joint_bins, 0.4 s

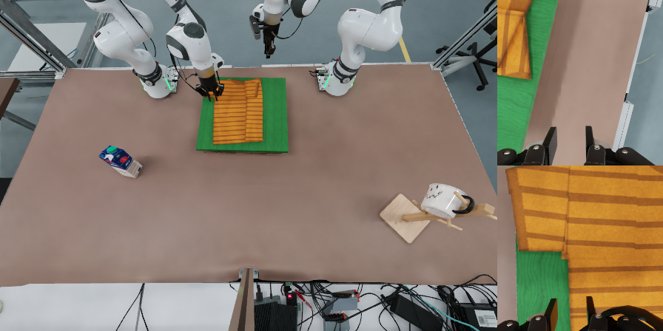R joints 45 -12 21 -157 7 146 -121, 163 -171 129, 0 0 -100, -2 100 0, 32. L joints -32 -38 -74 -149 -46 129 6, -92 111 170, 1 -5 -100, -97 -23 1, 31. Camera 823 28 932, -34 -2 -94, 0 100 -2

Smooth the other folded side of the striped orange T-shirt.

127 138 130 126 123 139 136 92 128 129 128 128 127 128 128 92
